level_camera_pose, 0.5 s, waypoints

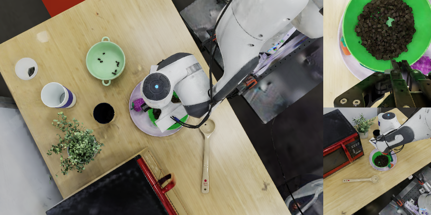R -15 1047 109, 0 100 0, -81 0 -59, 11. Camera 1169, 0 100 8, 100 0 0
R496762277500600500419500441011

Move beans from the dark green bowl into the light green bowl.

R467759300499600500460500409000
